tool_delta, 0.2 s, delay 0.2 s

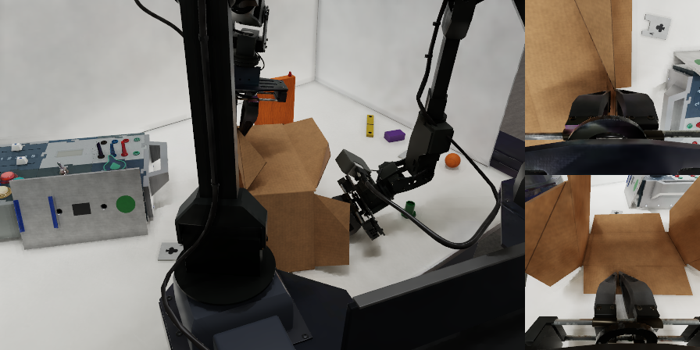R 112 571 664, -82 55 -15, -18 0 98, 0. L -43 403 726, -12 99 -4, -98 -12 -16, 2. Camera 586, 0 56 83, 100 0 0

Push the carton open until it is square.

R492509497499497501500 L519495498501500501498
